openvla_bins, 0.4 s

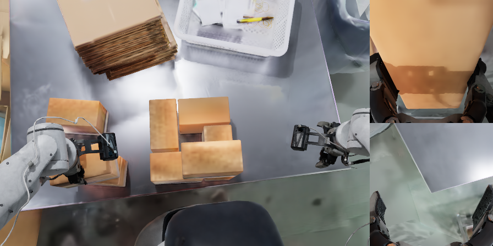R 407 71 1082, -10 20 98, 23 -95 22, 120. L -288 114 988, 0 23 97, 21 95 -23, 90. Camera 1261, 0 -23 -97

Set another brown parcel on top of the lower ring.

128 128 128 128 128 128 255 129 124 107 128 128 128 140
